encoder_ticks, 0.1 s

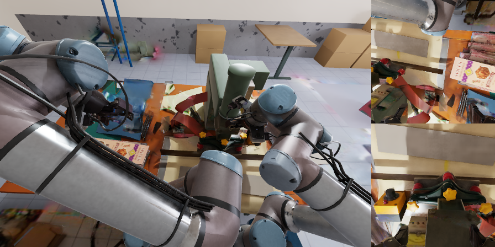R joints -41 -55 -111 -87 69 45, 373 -161 413, 46 -2 -89, -2 100 -3, 87. L joints -15 -59 -79 -141 66 73, 269 302 544, 37 -24 -90, -3 96 -27, 88. Camera -87 72 920, 68 1 -73, 4 -100 2
1580,1425,788,1059,2834,2558,87,1878,1382,1145,442,2794,2880,88

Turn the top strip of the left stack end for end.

1580,1425,788,1059,2834,2558,87,1795,1326,1140,453,2818,2770,87
